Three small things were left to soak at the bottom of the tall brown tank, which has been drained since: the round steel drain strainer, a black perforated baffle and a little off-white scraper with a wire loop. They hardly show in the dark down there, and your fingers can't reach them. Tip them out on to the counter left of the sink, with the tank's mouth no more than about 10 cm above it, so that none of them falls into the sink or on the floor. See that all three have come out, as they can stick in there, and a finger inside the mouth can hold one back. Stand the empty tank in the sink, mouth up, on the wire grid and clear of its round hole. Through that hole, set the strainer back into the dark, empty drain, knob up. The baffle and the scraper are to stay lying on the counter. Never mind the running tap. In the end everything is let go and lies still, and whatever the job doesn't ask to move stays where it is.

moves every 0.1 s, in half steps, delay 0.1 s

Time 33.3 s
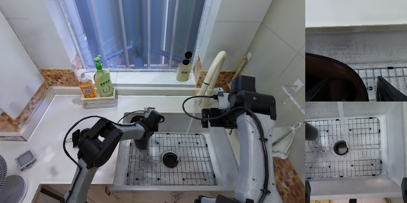C547 R564627337498591542600504496098 L499697387501567574600501498052

L491414491498502502500
L490374497502500498500
L478358501503498490500
L495358516513500483500
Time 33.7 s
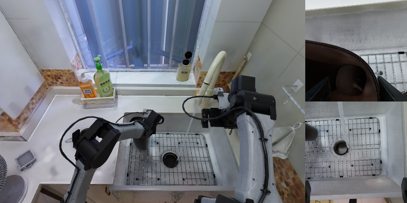C547 R564627337498591542600504496098 L493695380494576565599511497052

L475370518513498481500
L456392509507496485500
L434410498499494488500
L425424487497494488500
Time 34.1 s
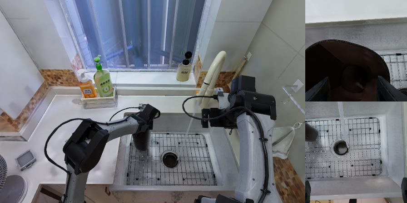C547 R564627337498591542600504496098 L487685380495577564600506500052

L421438483493496488500
L447444487497498490500
L449444489499500490500
L443446484497500492500
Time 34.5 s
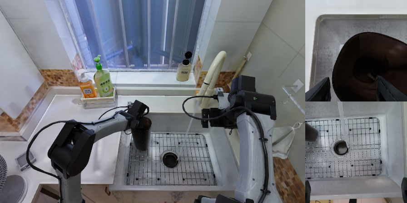C547 R564627337498591542600504496098 L476684378494581558600505504052

L424446479493498492500
L445444490499500492500
L447446489501502492500
L443450482497502492500
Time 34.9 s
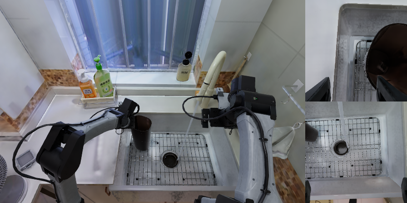C547 R564627337498591542600504496098 L465683374493586551600504507052

L424452477493500492500
L447448489501500492500
L449450489501502492500
L443454482498502494500
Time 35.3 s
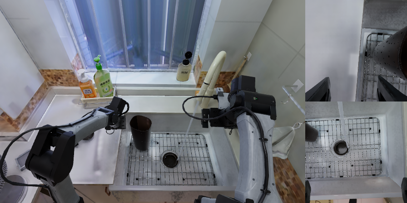C547 R564627337498591542600504496098 L455682371493589544599503510052

L424456477494500494500
L447452489
L449452489502504494500
L443454484500504494500
